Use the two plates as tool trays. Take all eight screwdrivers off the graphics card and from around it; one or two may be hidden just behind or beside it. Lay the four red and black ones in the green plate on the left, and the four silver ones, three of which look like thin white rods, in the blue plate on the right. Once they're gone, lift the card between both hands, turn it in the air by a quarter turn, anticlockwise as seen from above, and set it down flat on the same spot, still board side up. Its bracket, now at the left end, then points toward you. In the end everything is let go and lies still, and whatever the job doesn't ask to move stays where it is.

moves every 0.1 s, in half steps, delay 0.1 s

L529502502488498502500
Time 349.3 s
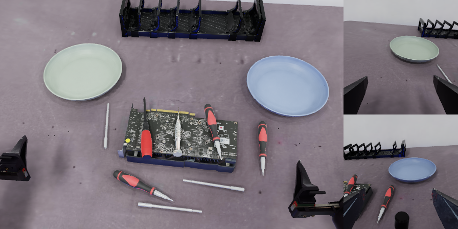C554 R562622314490518598599512508088 L422629334512523596599488490088

L555504505478496501500
L558488509478490503494
L554472515482486500494
L558476515482486498486
L562480514480486499489
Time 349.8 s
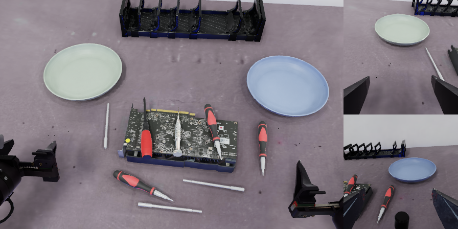C554 R562622314490518598599512508088 L436633333512545589599490492080

L564484514478488499484
L564486512476490499489
L566490510476490499485
L567492508474490499489
L566492508474490501486
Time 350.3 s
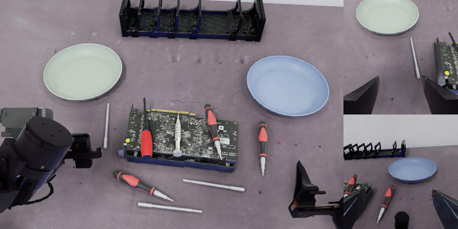C554 R562622314490518598599512508088 L454634335505565575600492500053

L567492508474492501491
L569496507472494502500
L569496505472494502500
L569496503472494502500
L565498504472494502500
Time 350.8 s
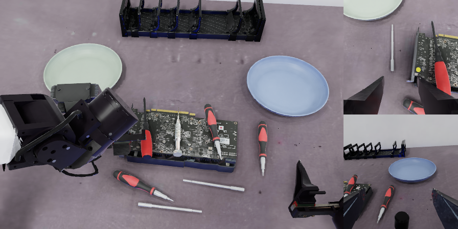C554 R562622314490518598599512508088 L469634336501579561600494506044

L543498503480496503500
L533496502486496502500
L535494504490498501500
L537494503492498501500
L531494502492498501500
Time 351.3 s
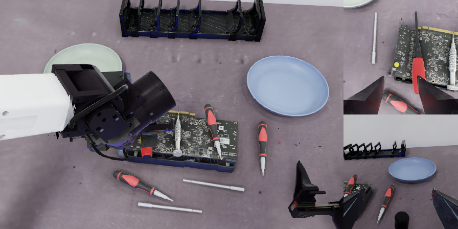C554 R562622314490518598599512508088 L479635337499587549599496509044

L523494503494498501500
L519496506496498501500
L519496506496500502500
L519494504496500502500
L519494504496500501500
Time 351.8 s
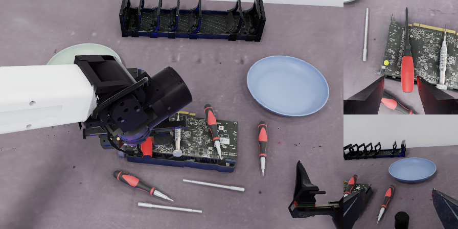C554 R562622314490518598599512508088 L484635337498590544599497510044

L517494504
L511494505
L506494503
L504494503
L504494503
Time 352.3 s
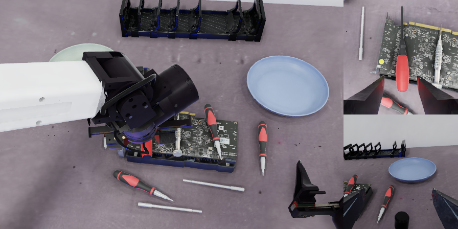C554 R562622314490518598599512508088 L486635337498590543599497511044

L504496503
L504494503
L502496504
L501498504
hold
hold
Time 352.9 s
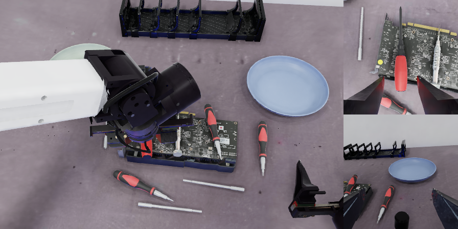C554 R562622314490518598599512508088 L487634337498590543599497510044

hold
R485504506494500499500 L500522512
R471506514486500498500 L499544522
R472502518484504498500 L499554522
R474488519488508500500 L500552518
R472486520490508499500 L503538512
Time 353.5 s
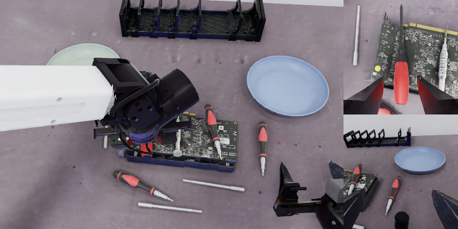C554 R556626316488530595599511509088 L486642340497590543599498511044

R473488522488508500500 L503528506
R473490522488506500489 L502516502
R471490522488506502489 L500512500
R468492520486506502486 L500508500498502500460
R467492522486506502491 L498506500498502500460
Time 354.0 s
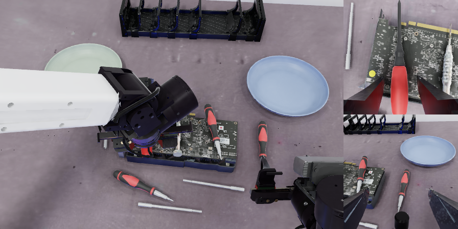C554 R548627320490543590599509506076 L487646341498590544599497511037

R466496520486504500488 L489480507498502500471
R466498520484504500492 L482456514498504500478
R466498520484504500488 L466454531500508500478
R466498520484506500491 L457466540500514500478
R468500518484506498488 L449486545498518500490
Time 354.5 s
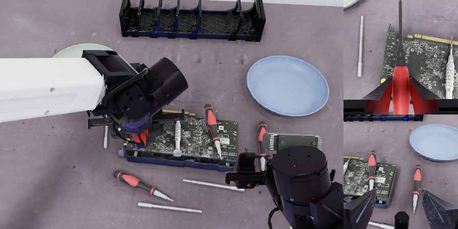C554 R538628324491556582600509505057 L482640346498590543600498508022

R468500518484504498492 L451496544500520500490
R466500518484504498488 L453498546500522500490
R464500519484504498491 L456496548502522498490
R466502518484504498489 L454496550502522498490
R468502518484504498493 L456498550502522498490
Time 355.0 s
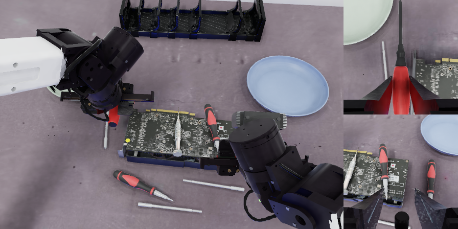C554 R530629328494568573600507503039 L469639357503591542600499496022

R466502518482504498500 L456498548502522498490
R464504517482504498500 L456498548502522498490
R464504515482502498500 L456498550502522498490
R464504515482502498500 L458496552502522498490
R462504517482502498500 L460494551504522498490
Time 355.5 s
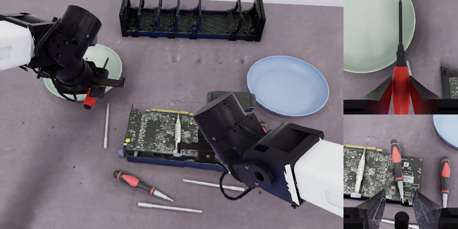C554 R520630333496579561600504501034 L454639370509591541598499482022

R462506517482502498500 L458494552504522498490
R464506515480502499500 L458496554502522498490
R468506514482504498500 L462496549502520498490
R479504509488504498500 L479498529502516498490
R477506509490502497500 L487502522501514496490
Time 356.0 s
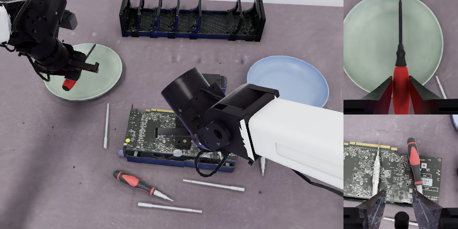C554 R512632336498587550600503499034 L442639381512591541596500471022

R470504514490502499500 L487506522501512496490
R470504514490502499500 L487508522501510496490
R475504511490502499500 L489504522502508498490
R481504508492502497500 L496502519503508496490
R485504508494502497500 L498502514503506496490
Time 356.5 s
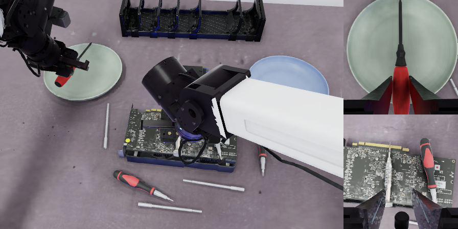C554 R506633339498590544600502499034 L438641384514591539594500466022

R487504508494502499500 L498502514503506496490
R487502508 L498500516501506496490
R485502508494502499500 L498500516503506496490
R487502508 L498500512501504496490
R492504503 L503500510501504496490
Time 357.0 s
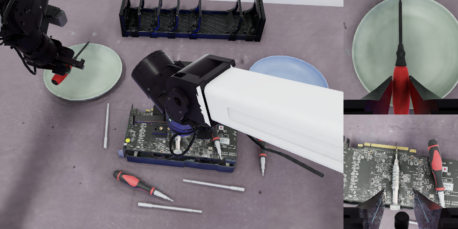C554 R503633341499592540600502498034 L436642387515591539593500465022

R498502502 L507498505501504496490
L508496503503504496490
L508496503501504496490
L508496503501504496490
L508496503501504496490
L506498503
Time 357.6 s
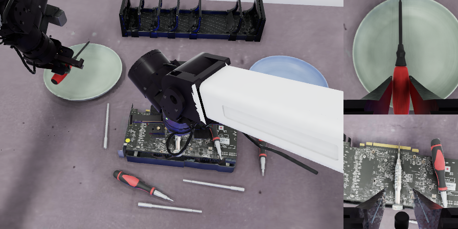C554 R502633341499592540600502498034 L436642387516591539593499463022

L502498504
L502498504
hold
hold
hold
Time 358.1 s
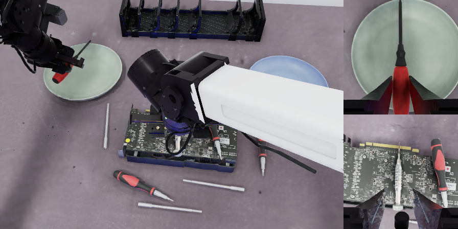C554 R502633341499592539600502498034 L437642388517590539593499463022

hold
R499520510 L501520504
R499540520 L501538508
R499548522 L501550508
R500546518 L501548504
R499534510 L500534502
R499526506 L500524500
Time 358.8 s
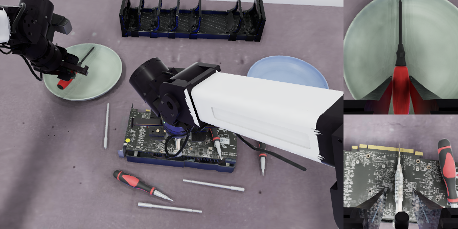C554 R502642344500592540600501497034 L437650389517590539593499463022

R499514504 L500516498
R500510502 L499512496
R500506500498498500467 L499508496500500500514
R500506498498498500467 L499508496498498500511
R500504498498498500482 L499506494498500500508
